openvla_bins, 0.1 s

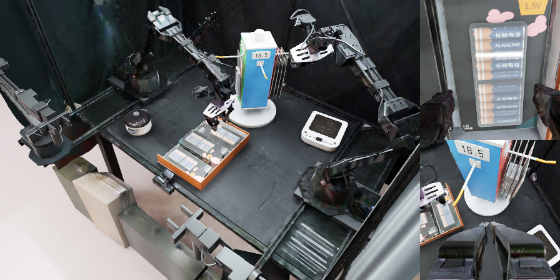R 285 -251 1073, -27 17 95, 89 -32 32, 0. L 38 -66 1268, -1 68 74, 61 -58 54, 55. Camera 963, 0 -69 -73

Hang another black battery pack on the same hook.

128 128 128 128 128 128 0 128 130 130 128 128 128 255
